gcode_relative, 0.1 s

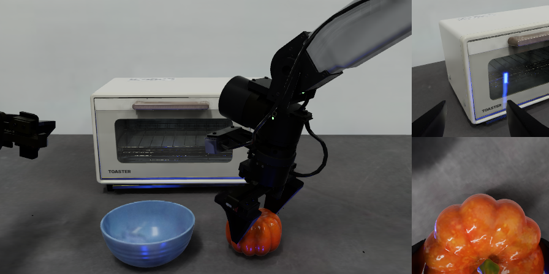R 217 -49 40, 17 18 -97, 77 -64 1, 80. L 257 269 187, 92 -38 -7, -38 -92 -8, 45. Camera -343 30 339, 96 -2 -28, -2 -100 0

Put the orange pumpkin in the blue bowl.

T1 G91 G1 X-0.9 Y10.1 Z18.2 A0.1 B0.2 C1.0 S40.1
T2 G91 G1 X2.9 Y-0.4 Z0.7 A3.6 B-1.8 C-2.0 S44.7
